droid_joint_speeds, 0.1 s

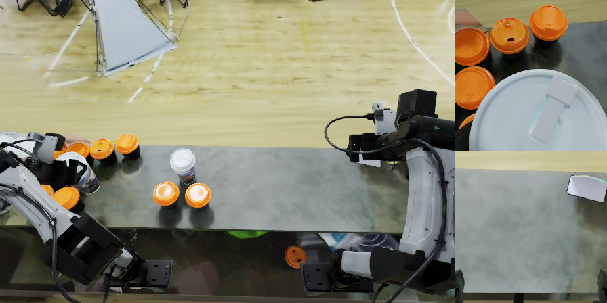R joints -12 76 98 -85 -6 -12, 270 -353 304, 46 0 -89, 1 -100 1, 98. L joints 55 76 82 -73 35 52, 235 484 262, 65 -6 -76, -7 -100 2, 86. Camera -134 10 890, 56 3 -83, 2 -100 -2

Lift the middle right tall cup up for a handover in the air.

[0.00, 0.00, 0.00, 0.00, 0.00, 0.00, 0.00, -0.25, -0.23, -0.11, -0.25, 0.05, 0.21, 0.13]
